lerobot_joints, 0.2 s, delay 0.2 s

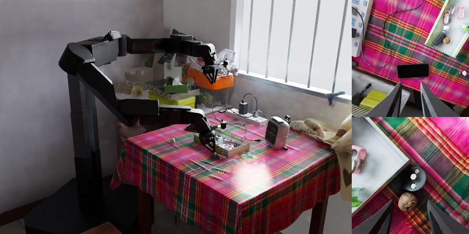R joints -55 8 55 -46 -47 -15 58, 648 -90 48, 43 10 -90, 26 -97 2, 50. L joints 86 -43 -84 86 85 36 -83, 543 258 277, 20 -3 -98, -12 -99 0, 27. Camera 1045 -1661 792, -33 88 -34, 94 35 0
{"right_j1.pos": -54.8, "right_j2.pos": 8.3, "right_j3.pos": 55.1, "right_j4.pos": -46.4, "right_j5.pos": -46.8, "right_j6.pos": -14.8, "right_j7.pos": 57.9, "right_grip.pos": 50, "left_j1.pos": 86.3, "left_j2.pos": -42.7, "left_j3.pos": -83.7, "left_j4.pos": 86.4, "left_j5.pos": 84.5, "left_j6.pos": 36.1, "left_j7.pos": -82.8, "left_grip.pos": 27}

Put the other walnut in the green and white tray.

{"right_j1.pos": -53.9, "right_j2.pos": 7.5, "right_j3.pos": 54.8, "right_j4.pos": -43.2, "right_j5.pos": -47.4, "right_j6.pos": -12.9, "right_j7.pos": 55.2, "right_grip.pos": 51, "left_j1.pos": 86.3, "left_j2.pos": -42.7, "left_j3.pos": -83.7, "left_j4.pos": 86.4, "left_j5.pos": 84.5, "left_j6.pos": 36.1, "left_j7.pos": -82.8, "left_grip.pos": 28}
